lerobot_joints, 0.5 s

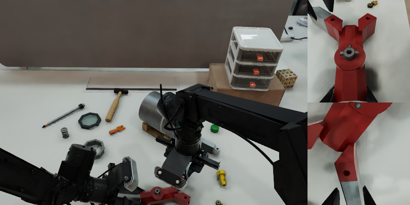R joints 33 125 104 -67 1 -115, 361 -81 41, 2 -2 -100, 55 83 0, 27. L joints -24 107 40 22 46 38, 292 34 20, 14 -86 -49, -99 -16 0, 32. Camera -43 1 606, 77 0 -63, 0 -100 0
{"right_j1.pos": 32.8, "right_j2.pos": 124.8, "right_j3.pos": 104.0, "right_j4.pos": -67.4, "right_j5.pos": 1.5, "right_j6.pos": -115.4, "right_grip.pos": 31, "left_j1.pos": -23.8, "left_j2.pos": 106.6, "left_j3.pos": 40.3, "left_j4.pos": 21.6, "left_j5.pos": 45.9, "left_j6.pos": 37.7, "left_grip.pos": 37}

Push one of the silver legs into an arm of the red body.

{"right_j1.pos": 31.0, "right_j2.pos": 118.9, "right_j3.pos": 101.6, "right_j4.pos": -69.6, "right_j5.pos": -0.1, "right_j6.pos": -89.5, "right_grip.pos": 31, "left_j1.pos": -23.8, "left_j2.pos": 106.6, "left_j3.pos": 40.3, "left_j4.pos": 21.2, "left_j5.pos": 45.4, "left_j6.pos": 37.9, "left_grip.pos": 0}
